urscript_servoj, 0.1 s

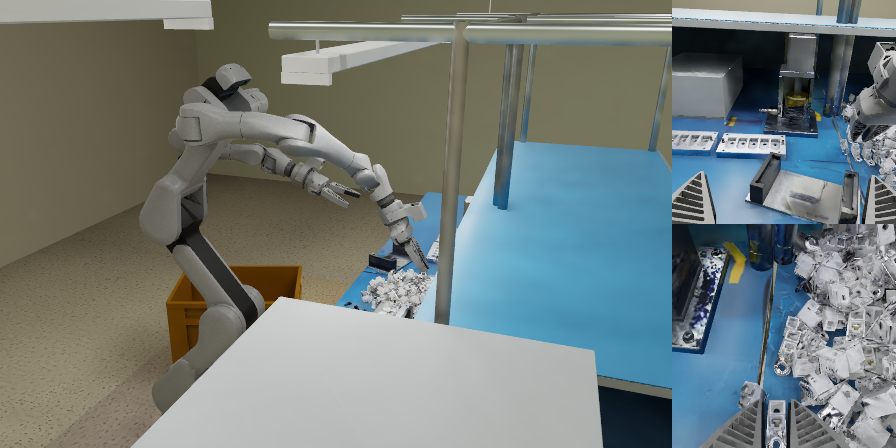R joints 43 3 -127 -68 157 -3 -49, 647 85 58, 53 1 -85, 5 -100 2, 18. L joints 127 -15 -6 -163 2 16 -17, 337 260 199, 93 0 -36, 1 -100 2, 119. Camera 993 -1658 848, -33 88 -34, 94 35 0
servoj([0.7461, 0.0550, -2.2201, -1.1901, 2.7425, -0.0457, -0.8581]) # right
rq_move(217) # right
servoj([2.2186, -0.2670, -0.1062, -2.8431, 0.0370, 0.2753, -0.2960]) # left
rq_move(2) # left

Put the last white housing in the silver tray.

servoj([0.7323, 0.0657, -2.2226, -1.1544, 2.7371, -0.0607, -0.8474]) # right
rq_move(215) # right
